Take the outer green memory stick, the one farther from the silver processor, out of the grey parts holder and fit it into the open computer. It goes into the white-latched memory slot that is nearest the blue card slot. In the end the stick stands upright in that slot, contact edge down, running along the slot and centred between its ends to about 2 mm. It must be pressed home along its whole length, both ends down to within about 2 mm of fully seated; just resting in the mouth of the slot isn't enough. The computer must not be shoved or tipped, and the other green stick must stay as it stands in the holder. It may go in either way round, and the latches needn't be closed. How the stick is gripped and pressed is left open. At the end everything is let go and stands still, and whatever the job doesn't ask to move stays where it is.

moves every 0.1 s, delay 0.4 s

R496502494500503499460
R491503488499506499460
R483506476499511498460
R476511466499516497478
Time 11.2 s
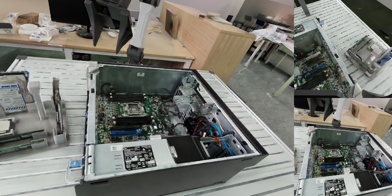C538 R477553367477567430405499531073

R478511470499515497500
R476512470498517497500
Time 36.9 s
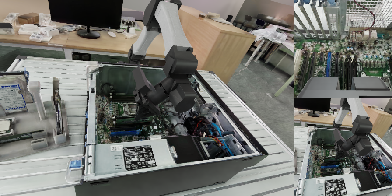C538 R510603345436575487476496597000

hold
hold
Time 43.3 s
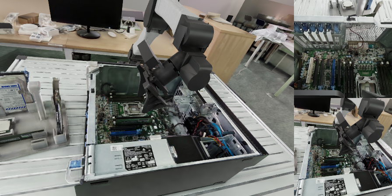C538 R511582344436576488477496597072

R500495500
R500495499
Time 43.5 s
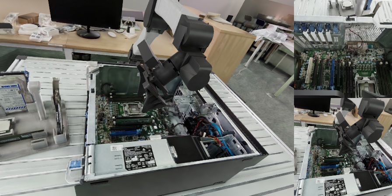C538 R511582345436576488477495597072

R500495499
R500495499
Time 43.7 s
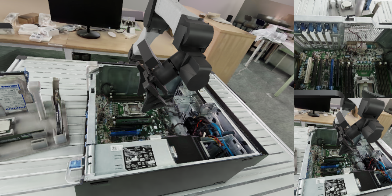C538 R511582345436576489477495597072

R500495499
R500496499
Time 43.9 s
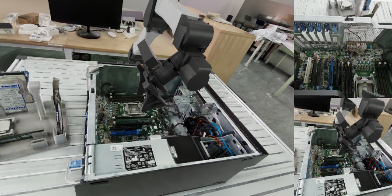C538 R511582346436576489477494597072

R500496499
R500496499
R500496499
R500497499
R500499499
R500500499
hold
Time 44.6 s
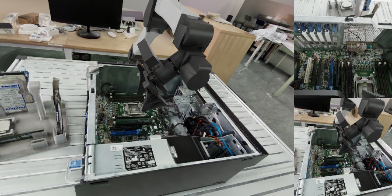C538 R511582346436576489477495597072

hold
hold
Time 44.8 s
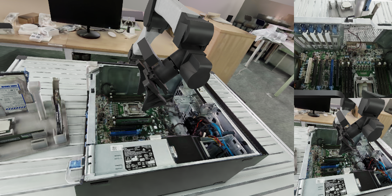C538 R511581346436576488477495597072

hold
hold
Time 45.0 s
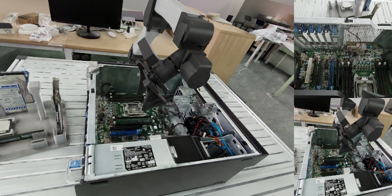C538 R511581346436576488477495597072

hold
hold
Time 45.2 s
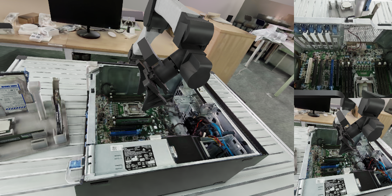C538 R511581345436576488477496597072

hold
hold
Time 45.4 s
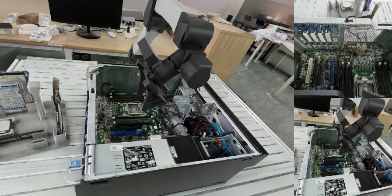C538 R511581345436576488477496597072

hold
hold
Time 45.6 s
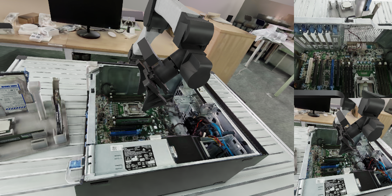C538 R511581345436576488477496597072

hold
hold
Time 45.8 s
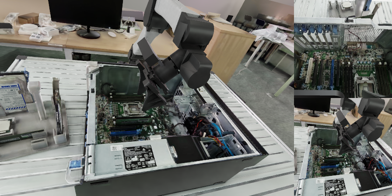C538 R511581345436576488477496597072

done
